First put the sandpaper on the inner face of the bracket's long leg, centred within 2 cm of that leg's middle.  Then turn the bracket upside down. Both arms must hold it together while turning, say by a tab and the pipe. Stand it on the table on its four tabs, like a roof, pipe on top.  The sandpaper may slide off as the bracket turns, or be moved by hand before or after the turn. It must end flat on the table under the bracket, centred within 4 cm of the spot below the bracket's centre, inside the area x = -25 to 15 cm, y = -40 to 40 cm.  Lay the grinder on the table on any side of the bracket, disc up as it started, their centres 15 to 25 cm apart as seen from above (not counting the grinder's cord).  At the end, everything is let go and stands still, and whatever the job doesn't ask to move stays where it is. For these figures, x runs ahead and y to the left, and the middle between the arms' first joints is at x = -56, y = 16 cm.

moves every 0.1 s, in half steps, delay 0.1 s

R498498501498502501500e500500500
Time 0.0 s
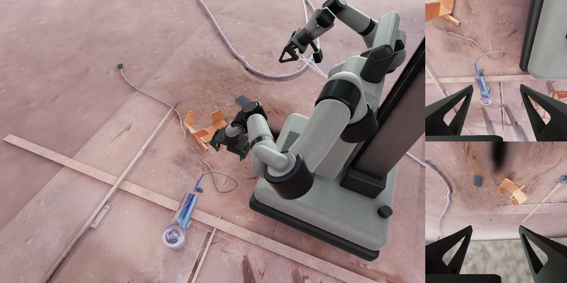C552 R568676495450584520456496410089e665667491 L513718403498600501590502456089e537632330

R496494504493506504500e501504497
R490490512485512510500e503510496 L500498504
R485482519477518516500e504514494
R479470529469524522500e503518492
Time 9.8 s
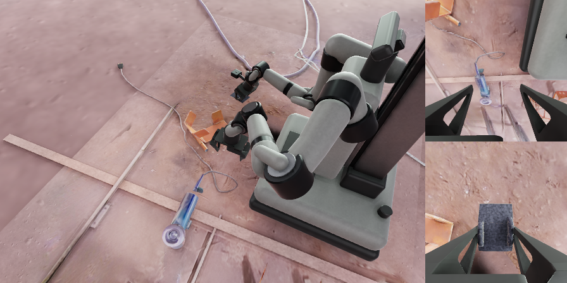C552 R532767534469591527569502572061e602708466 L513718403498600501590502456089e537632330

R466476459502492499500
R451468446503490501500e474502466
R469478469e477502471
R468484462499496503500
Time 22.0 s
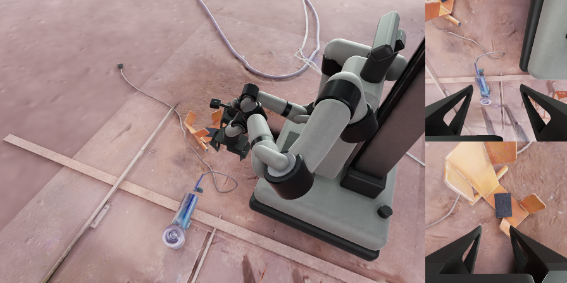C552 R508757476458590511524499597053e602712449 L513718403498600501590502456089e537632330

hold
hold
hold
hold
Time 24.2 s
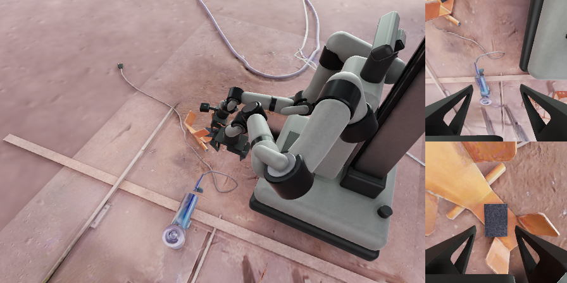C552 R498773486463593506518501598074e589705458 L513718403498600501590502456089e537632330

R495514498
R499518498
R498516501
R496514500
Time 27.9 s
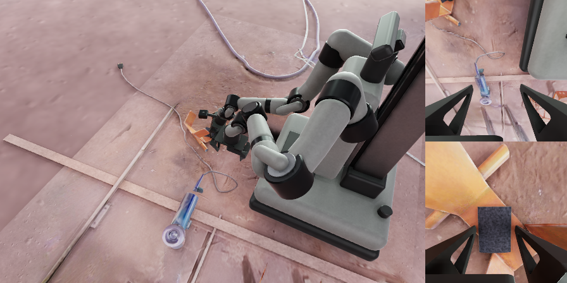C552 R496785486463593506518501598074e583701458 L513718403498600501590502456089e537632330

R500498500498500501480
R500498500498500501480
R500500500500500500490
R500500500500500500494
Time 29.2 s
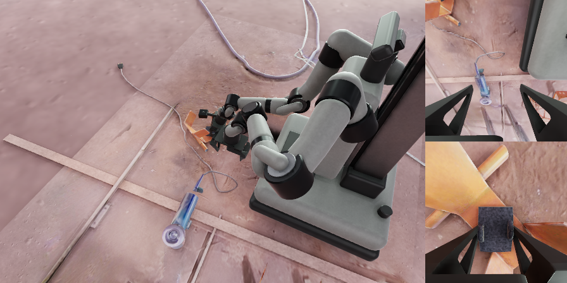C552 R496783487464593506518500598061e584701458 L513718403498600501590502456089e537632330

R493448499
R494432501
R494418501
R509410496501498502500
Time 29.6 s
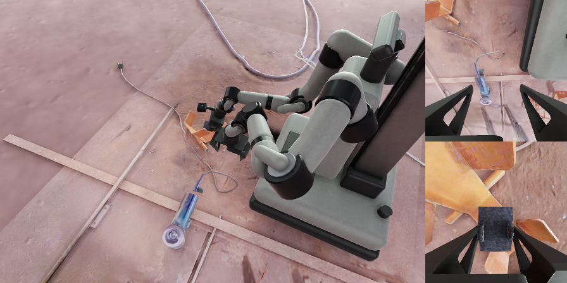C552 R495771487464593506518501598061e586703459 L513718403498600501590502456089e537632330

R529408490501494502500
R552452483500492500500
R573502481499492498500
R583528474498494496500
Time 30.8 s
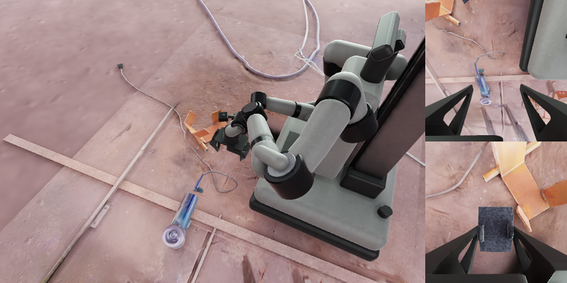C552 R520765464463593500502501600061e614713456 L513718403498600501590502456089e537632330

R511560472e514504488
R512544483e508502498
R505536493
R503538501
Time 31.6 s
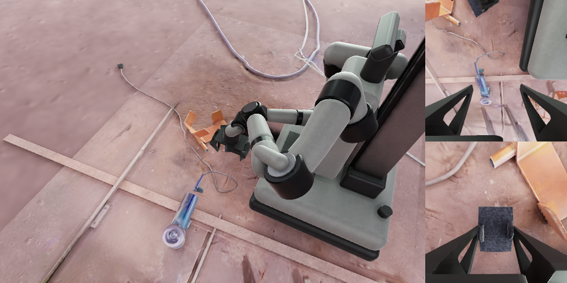C552 R521780459462592499500501600061e617714452 L513718403498600501590502456089e537632330

R501518502
R502516504
R502516504
R504518503
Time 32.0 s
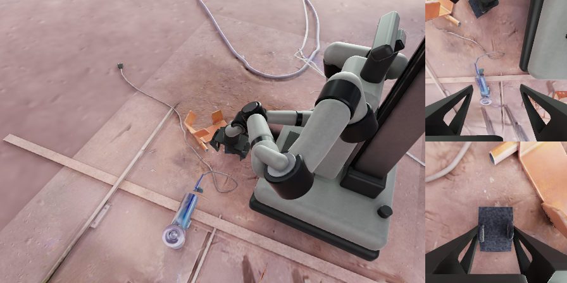C552 R521782459462592499500502600061e616715452 L513718403498600501590502456089e537632330

R504516503
R503512501
R502508504
R502506504
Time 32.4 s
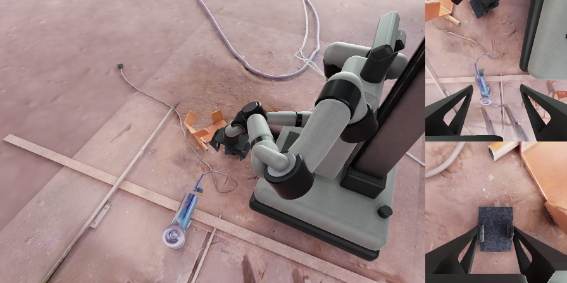C552 R521784459462592499500502600061e616715452 L513718403498600501590502456089e537632330

R502506504
R501506502
R501506502
hold
hold
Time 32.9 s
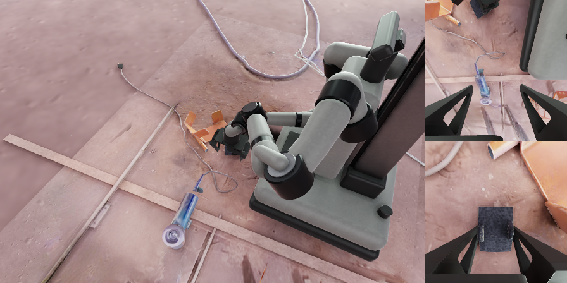C552 R521785459462592499501501600061e616715452 L513718403498600501590502456089e537632330

hold
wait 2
R501500502500500500514
R501500502500500500512
R502500499500498500508
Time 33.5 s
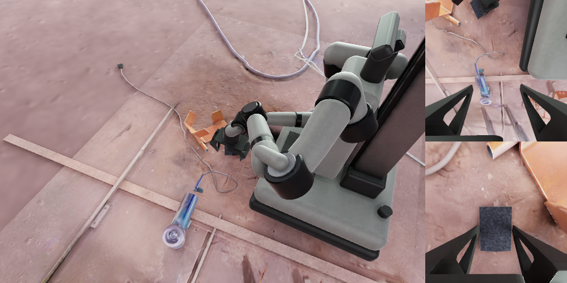C552 R521785459462593500501501600068e616715451 L513718403498600501590502456089e537632330

hold
hold
hold
R500474500
R497448499
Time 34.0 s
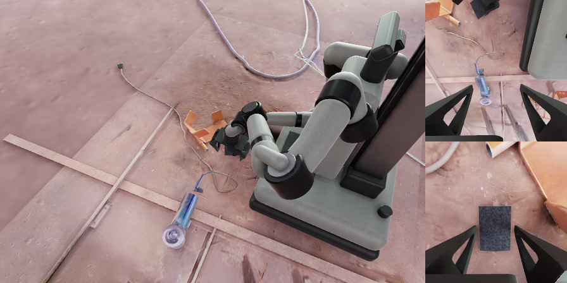C552 R522785459463593500501501600071e616714452 L513718403498600501590502456089e537632330

R482418500502498504465
R467404501504494504465
R441398507510490506478
R424400509513486509500
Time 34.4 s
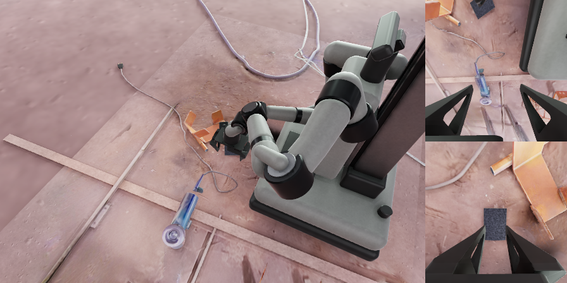C552 R517769460462593502497496600033e612713456 L513718403498600501590502456089e537632330

R413400510516484510500
R414402507515484508500
R415406509516484505500
R417408508516484505500
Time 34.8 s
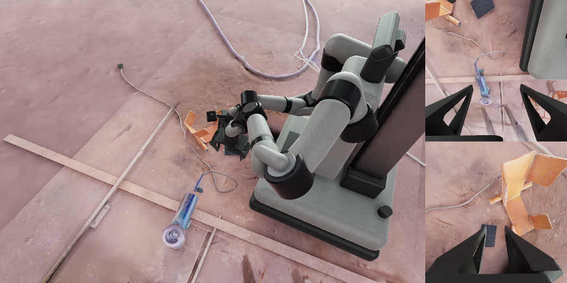C552 R502752461456590507488487598035e601708462 L513718403498600501590502456089e537632330

R448442504509490504500
R482476500
R507506496
R507508496
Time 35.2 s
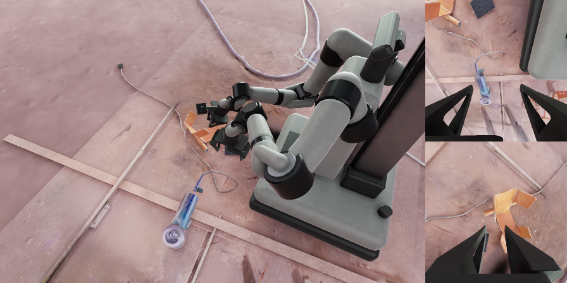C552 R493741462453587510483480596035e592702466 L513718403498600501590502456089e537632330

R505506497
R504504496
R504504498
hold
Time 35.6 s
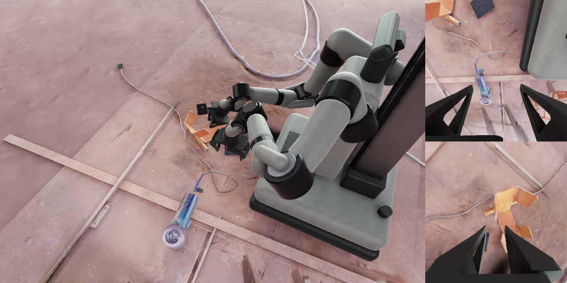C552 R493742462453588509483481597035e592702466 L513718403498600501590502456089e537632330

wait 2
R491522500
R480542501501502497500
R472550503
R466540504
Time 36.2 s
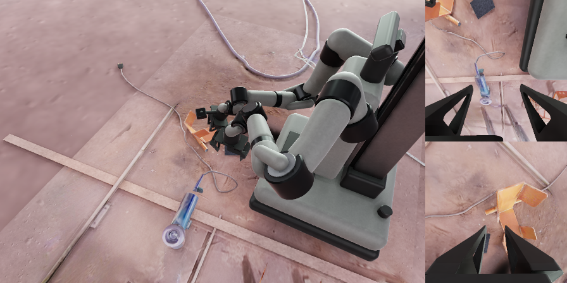C552 R492749462456589509482481597035e591702465 L513718403498600501590502456089e537632330

R478520504
R480516505
R477520507
R478524509
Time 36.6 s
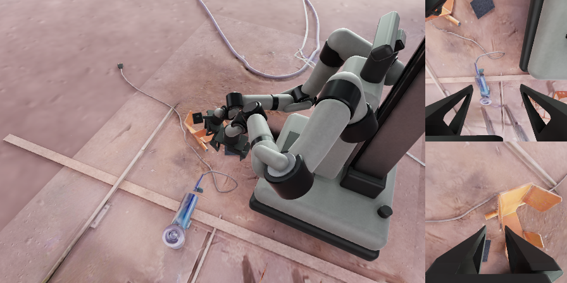C552 R489756462456590508482482597035e588702463 L513718403498600501590502456089e537632330

R484508508
R483502506
R481504507
R484508508
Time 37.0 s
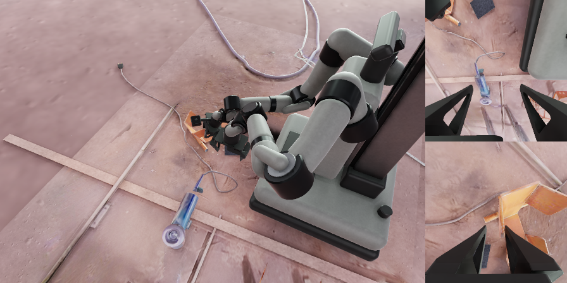C552 R487760462456590508482482597035e587701461 L513718403498600501590502456089e537632330

R486504507
R485500505
R486500507
R486502507
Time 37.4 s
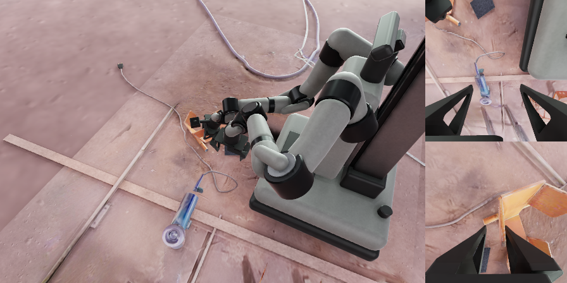C552 R486763463457590508482482597035e585700461 L513718403498600501590502456089e537632330

R486502507
R487498506
R489492505502500504465
R492490506502502504465
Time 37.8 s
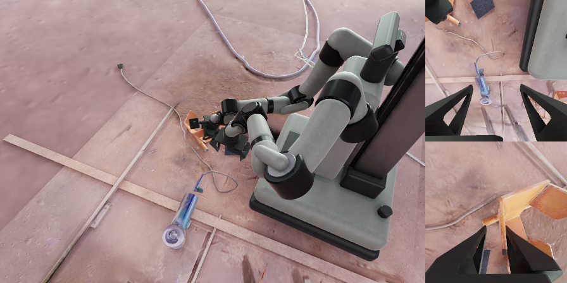C552 R485764463456590509482482597021e585700460 L513718403498600501590502456089e537632330

R493492504502502504480
R490492494
R492492493
R492492493
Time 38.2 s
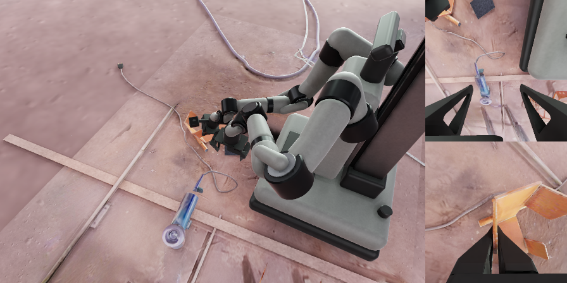C552 R485764465456589511483480597005e584700460 L513718403498600501590502456089e537632330

R493494495
R494496496
R493494495
R493494495
R495494494
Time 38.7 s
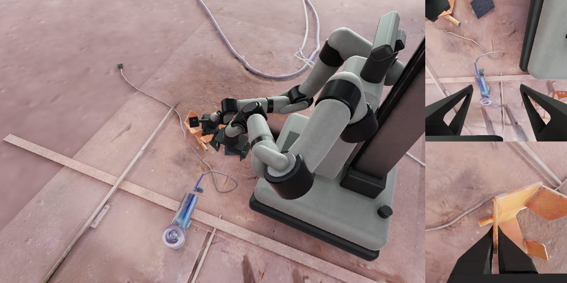C552 R485764465456589511484480597005e585700460 L513718403498600501590502456089e537632329

R496496496
R496496496
R496496496
R503480501495498507496 L497500508512502492500
R509462504491498513496 L494498519523504484500
R513438512488500521496 L486498516529500481500
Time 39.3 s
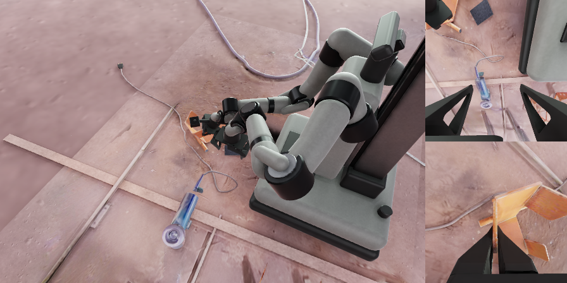C552 R487762464453588507484483597005e588702461 L513717407504599510588501453089e538632328

R512420519489500523496 L487502513529498481500
R504432521494500519496 L493504508521498487500e509486496
R494422519502500513496 L492502506518498491500e506486499
R486402521505498511496 L491494513520498490500
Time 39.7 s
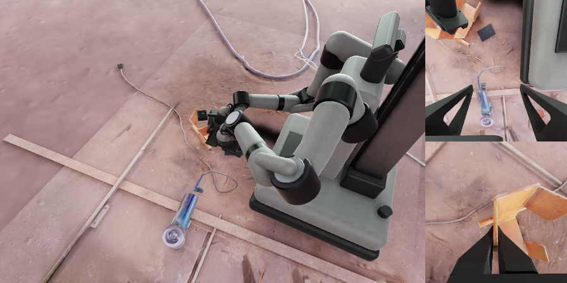C552 R492756463448586499484491598005e597705465 L513719409516595525588497453089e540630326

R479382517504496513496 L481488521524498490500
R473370513506488517496 L486496512523496488500
R474364511509482518496 L490500512523496488500
R480368510509480518496 L489496514524496490500
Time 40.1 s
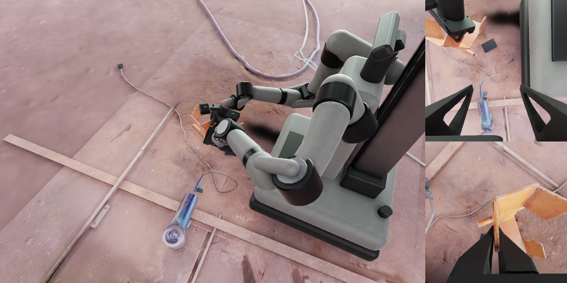C552 R494745462449586493477494597005e598703470 L510716413522589539589499454089e541630325

R487374509510480515496 L487496515524496490500
R492378506509478513496 L487496513524494490500
R491378504508478516496 L487496513524494490500
R488374504507478519496 L488496513524494490500
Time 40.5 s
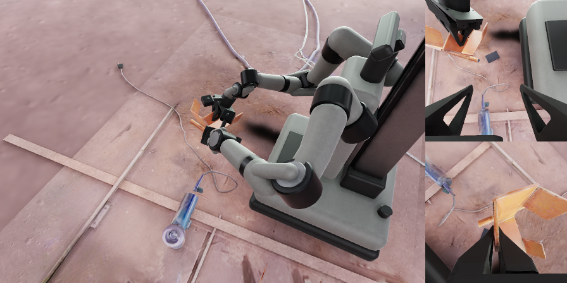C552 R497730459450585485463495593005e597696480 L509715416527579554589500455089e541632324

R488374504508478516496 L489496514524494490500
R492374502508478516496e486424561 L489496514524494490500
R492374502508478516496 L488494517525494492500
R490374503509478518496 L488494517527494491500
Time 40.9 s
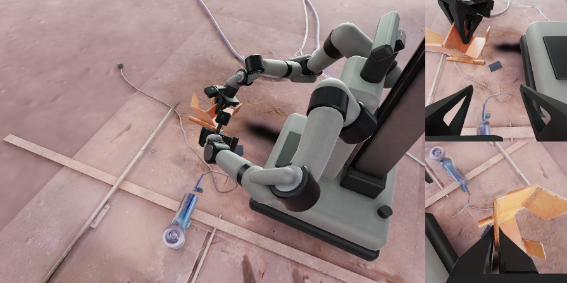C552 R500716456453585475448497585005e597686490 L507714419530567568591501458089e540635324

R488374504510478520496 L492494520526494489500
R491374496507476519496 L491496518524494490500
R494376492504476518496 L492494520527494491500
R493376495507476519496 L492492520527494491500
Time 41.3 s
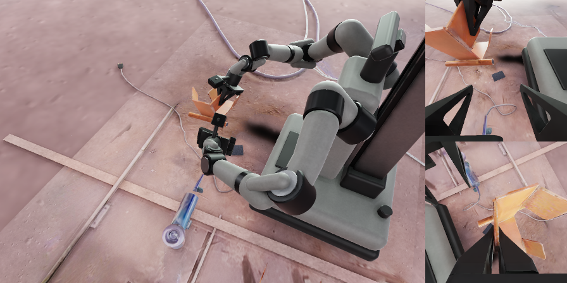C552 R504702453457584467435497576005e596674498 L505712422531552579592502462089e539640324

R491374500508478521496e500404536 L494494519524494490500
R493374499508478521496e504398534 L495494521524494490500
R491374500507478519496 L494492519526496489500
R492380502507478519496 L496492520526496489500
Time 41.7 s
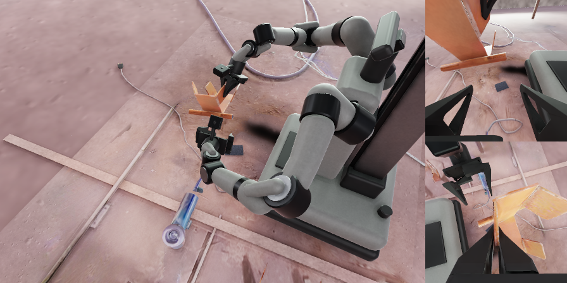C552 R507687449462583458423497564005e597659504 L504710426531535588594503466089e538647325

R496380497506478517496 L496494520527494491500
R496388496507480519496 L498492519527496491500
R496390496507480519496e511418508 L496492520530494489500
R496390496506480517496e512418505 L496488524534492487500
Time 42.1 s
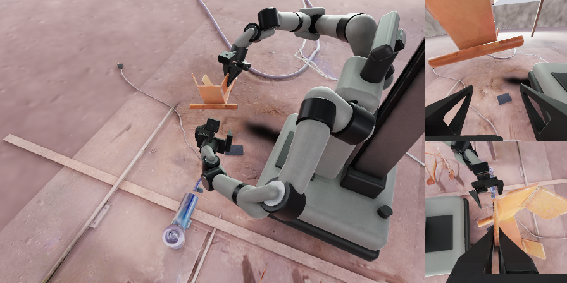C552 R510671446469581451413496549005e598646506 L502708430528513595596503471089e538657327

R491416504507488514496 L498488528538492486500
R484444513508498516496 L499490525538492487500
R480462519505504515496 L496488524538490487500
R480464519504504513496 L497488526538490487500
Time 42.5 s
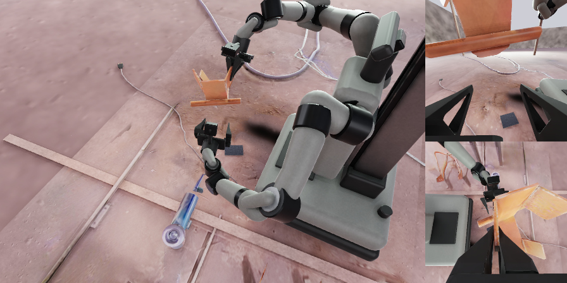C552 R512664444472581449410495543005e599640507 L501705435523489597597502477089e539667330

R479464515504504513496 L497486526538490487500
R479460513505504515496 L496486524538488487500
R483466511504502513496e507474501 L498488523538486487500
R488480508504502509495e507474501 L496488522537486488500
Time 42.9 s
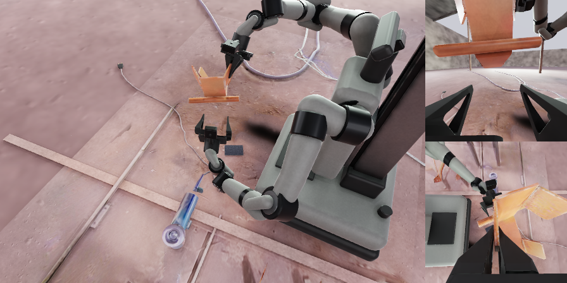C552 R510662446468581451411491544005e599639507 L500702440513463592599499486089e542681337

R497494504 L498486523537486488500
L496484522537484488500
L497486521535484489500
L497490517530486492500
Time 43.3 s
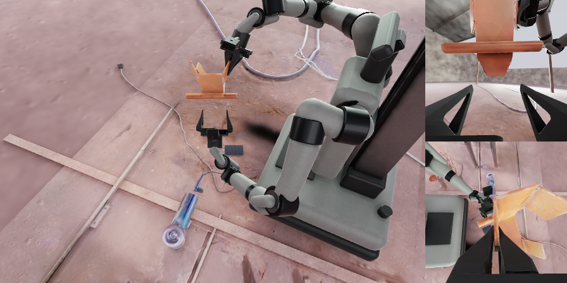C552 R509660446466581452411489544005e600636507 L499699445498438579600492496089e548694346

L497492513523490493500
L498494505513494496500
Re506484499 L500496504510494497500
Re506482499 L498496505512492496500
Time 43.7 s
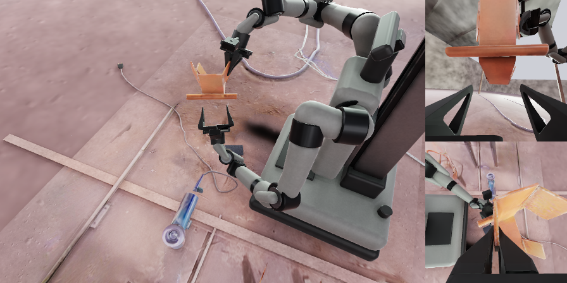C552 R509660446466581452411489545005e600636507 L499697447492431572599489500089e551700352

R500496500 L497496508515492495500
L497494508515492495500
L496494506513490496500
L499496503509494496500
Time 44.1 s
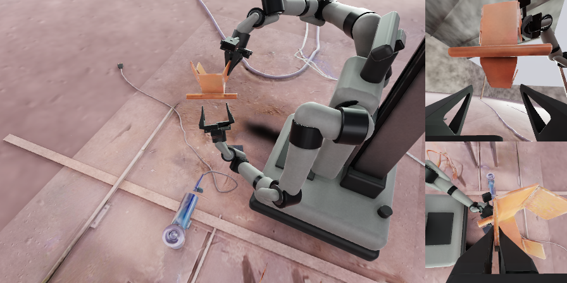C552 R509660446466581452411489544005e600634507 L499696449487425565599486504089e553703357

hold
L496502497
hold
hold
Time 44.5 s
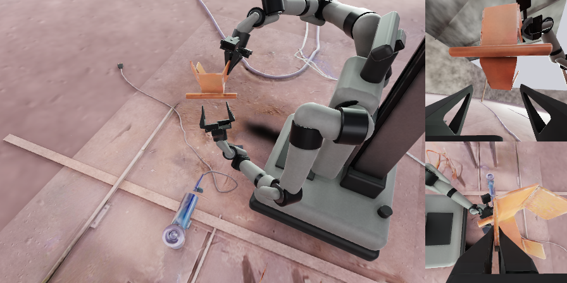C552 R509660446465581452411488544005e600634507 L499696449485423562599484505089e554704358

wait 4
L503484501498500496500
L503466501498498492500
L505454502497498490500
L505452502497498490500
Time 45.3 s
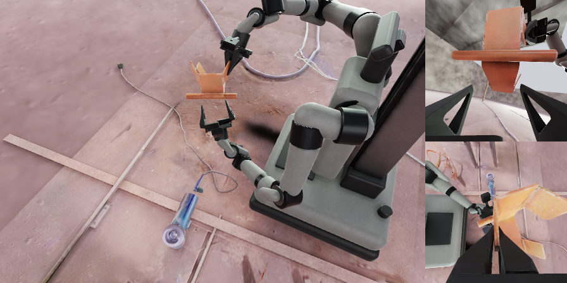C552 R509660446466581452411489544005e600634507 L498692449478425562597478507089e553702355

L490452516
L476456532
L485464532501510511500
L502470526504518521500
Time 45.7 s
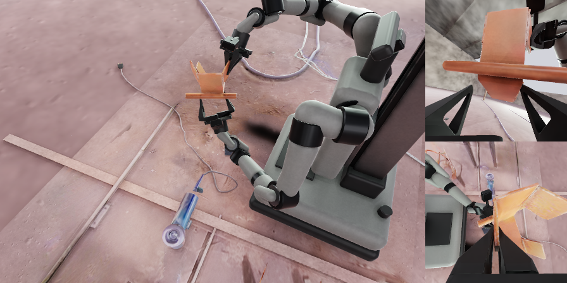C552 R509660447465581453412488545005e600634507 L497684452480425563598479505089e550699354

R503502496 L505480515503520523500
L503484514501516520500
L502486513501510511500
L501492506
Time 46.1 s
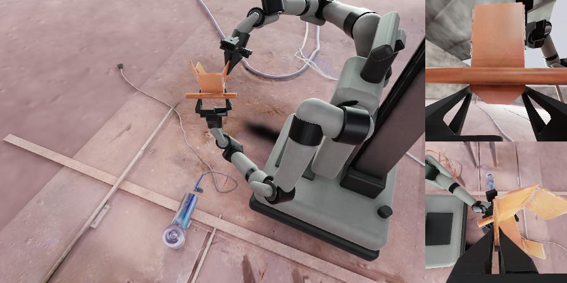C552 R509660446465581452411488545005e600634507 L497681454497423564600492495089e547699358

L502496504500502500460
L502498504500502500460
L500498504500500500460
L499498503500500500460
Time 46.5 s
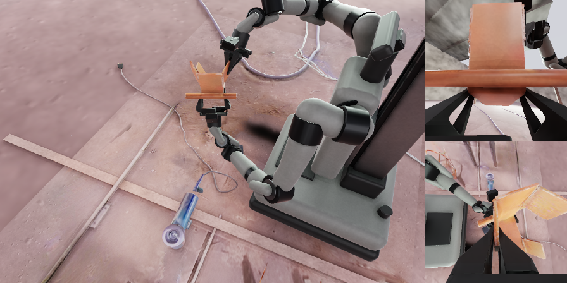C552 R509660446465581452411488545005e601634507 L498681454498423563600493494079e547698358

L499498503500500500460
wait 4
R496496511487500502496 L493496504487500502490
R490494521475500504495 L487496504475502504490
R489494528464500504495 L479494502467500505490
